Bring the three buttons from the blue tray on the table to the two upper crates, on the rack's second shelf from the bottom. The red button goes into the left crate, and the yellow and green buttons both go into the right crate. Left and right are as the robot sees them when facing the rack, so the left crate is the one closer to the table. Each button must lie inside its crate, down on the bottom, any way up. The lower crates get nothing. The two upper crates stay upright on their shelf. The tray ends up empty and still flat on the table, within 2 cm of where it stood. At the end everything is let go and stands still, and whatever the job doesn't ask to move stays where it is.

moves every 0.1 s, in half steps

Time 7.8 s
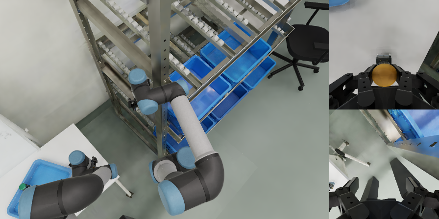C563 R472769388502600499600499509085 L389856327500600500539500592030

L499508498
L500508497
L500508497
L500508497
L500508500
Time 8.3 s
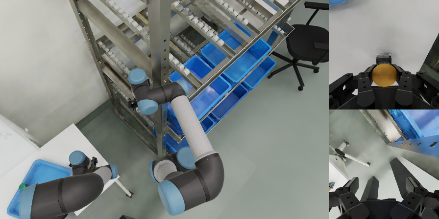C563 R472769388502600499600499509085 L389857326500600500539500592030

L500510500
L499508498
L499508498
L500500500
hold
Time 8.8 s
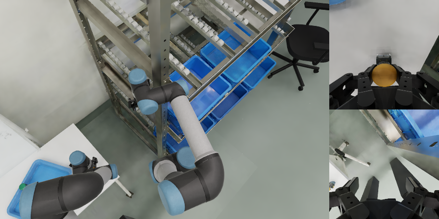C563 R472769388502600499600499509085 L389858327500600500539500592030

L499498498
hold
hold
L500500500500500500535
L500500500500500500535
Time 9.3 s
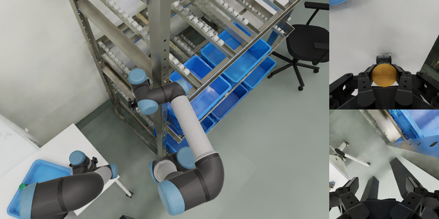C563 R472769388502600499600499509085 L389857327500600500539500592035

L500500500500500500535
L500500500500500500527
L500500500500500500513
hold
hold
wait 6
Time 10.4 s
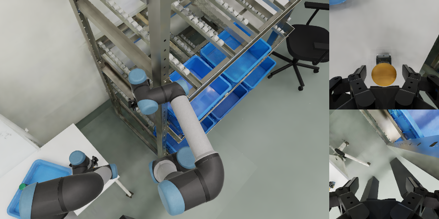C563 R472769388502600499600499509085 L389857327500600500539500592065

L500468500500500500519
L500436500500500500519
L494398495500500500519
L489386489500500500506
L490420490
